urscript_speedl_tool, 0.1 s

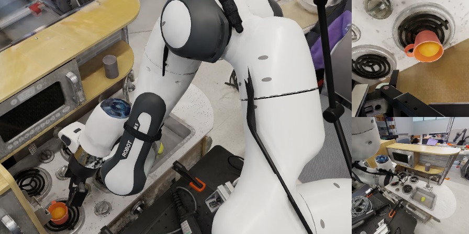R -285 926 526, -45 89 -10, 20 -1 -98, 88. Camera 1073, 0 76 65, 100 0 0

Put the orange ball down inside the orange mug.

speedl(in_tool([0.003, -0.004, -0.004, 0.00, 0.00, 0.00]), a=5)
rq_move(1)
